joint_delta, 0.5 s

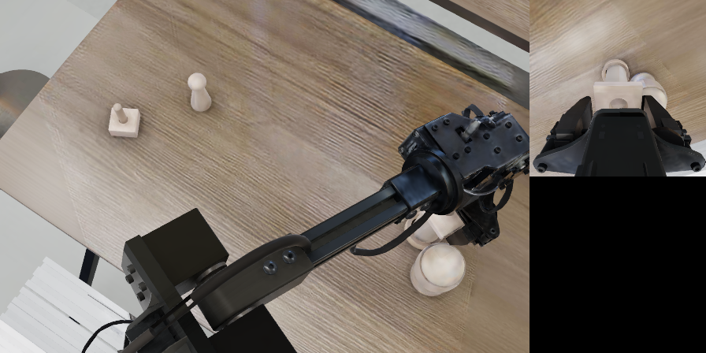R joints -24 14 4 2 73 1, 311 -139 106, -2 0 -100, -46 -89 1, 51. Camera 59 -96 748, 28 17 -95, 53 -85 0

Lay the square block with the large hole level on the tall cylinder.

R496479444501574501501
